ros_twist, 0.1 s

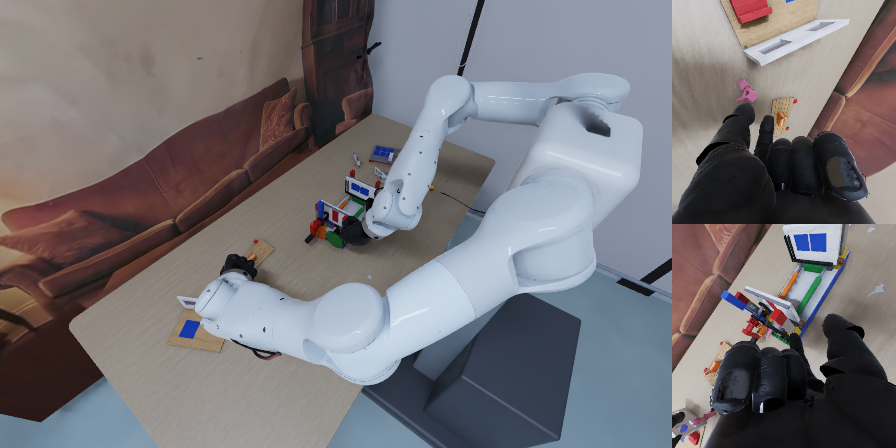R 383 58 141, 19 -78 -60, -58 -58 57, 44, tips 0 -123 193, 2 -175 196, -6 -136 119, 4 -135 105, 26 -135 103. L 537 406 91, -1 -2 -100, 71 -70 1, 24, tips 17 136 190, 19 170 187, -2 143 106, 14 142 90, 40 133 86. Camera 75 610 843, 39 -54 -75, -81 -59 0

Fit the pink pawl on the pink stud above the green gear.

right_twist: {linear: {x: 0.000, y: 0.000, z: 0.000}, angular: {x: 0.00, y: 0.00, z: 0.00}}
right_gripper: {position: 0.045}
right_thumb: {thumb_x: 0.000, thumb_y: 0.000, thumb_z: 0.000}
right_index: {index_x: 0.000, index_y: 0.000, index_z: 0.000}
right_middle: {middle_x: 0.000, middle_y: 0.000, middle_z: 0.000}
right_ring: {ring_x: 0.000, ring_y: 0.000, ring_z: 0.000}
right_little: {little_x: 0.000, little_y: 0.000, little_z: 0.000}
left_twist: {linear: {x: -0.002, y: 0.007, z: 0.000}, angular: {x: 0.02, y: -0.02, z: 0.00}}
left_gripper: {position: 0.026}
left_thumb: {thumb_x: 0.000, thumb_y: 0.000, thumb_z: 0.000}
left_index: {index_x: 0.000, index_y: 0.000, index_z: 0.000}
left_middle: {middle_x: 0.000, middle_y: 0.000, middle_z: 0.000}
left_ring: {ring_x: 0.000, ring_y: 0.000, ring_z: 0.000}
left_little: {little_x: 0.000, little_y: 0.000, little_z: 0.000}
